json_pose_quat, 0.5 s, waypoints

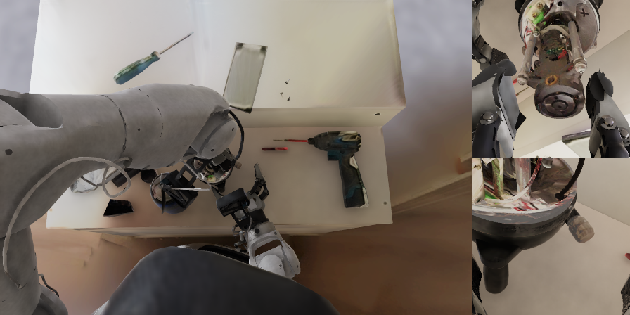R 366 55 48, 76 64 -13, 65 -73 21, 120. L 363 100 178, 1 -1 -100, 42 91 -1, 54. Camera 194 -4 984, 22 7 -97, 29 -96 0
{"right": {"position": [0.366, 0.055, 0.048], "rotation": [0.160, -0.675, -0.332, -0.639], "gripper": 0.120}, "left": {"position": [0.363, 0.100, 0.178], "rotation": [0.006, 0.217, 0.976, -0.006], "gripper": 0.054}}

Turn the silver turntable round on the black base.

{"left": {"position": [0.359, 0.106, 0.177], "rotation": [0.001, 0.405, 0.914, -0.002], "gripper": 0.014}}
